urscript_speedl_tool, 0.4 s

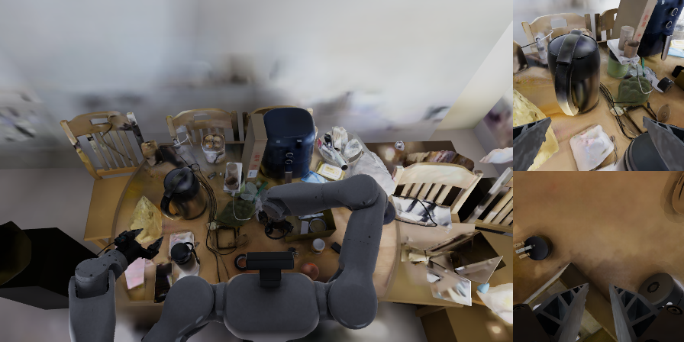R 56 1196 499, 1 100 1, -84 0 55, 18. L -388 994 395, 31 57 76, 93 -3 -36, 83. Camera 1300, -2 83 55, 100 2 0

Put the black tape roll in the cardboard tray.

speedl(in_tool([0.310, 0.078, 0.071, -0.01, -0.01, -0.17]), a=5) # right
rq_move(196) # right
speedl(in_tool([0.000, 0.000, 0.000, 0.00, 0.00, 0.00]), a=5) # left
rq_move(0) # left
